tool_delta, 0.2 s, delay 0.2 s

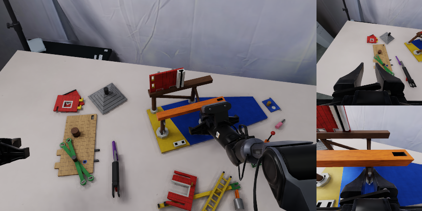R 158 675 479, -25 47 85, 96 0 29, 15. L -363 523 288, 0 70 71, 100 0 0, 31. Camera 734, 0 79 61, 100 0 0

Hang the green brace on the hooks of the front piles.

R497434492505501497485 L500500500500500500501
